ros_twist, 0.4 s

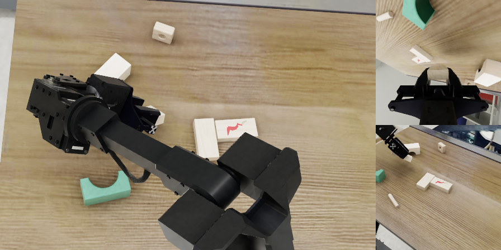R 303 149 62, 23 -69 -68, 68 62 -39, 27. Camera -8 212 738, 39 -16 -90, -6 -99 15

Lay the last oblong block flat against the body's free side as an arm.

twist: {linear: {x: 0.004, y: -0.033, z: -0.005}, angular: {x: -0.22, y: -0.49, z: -0.48}}
gripper: {position: 0.016}
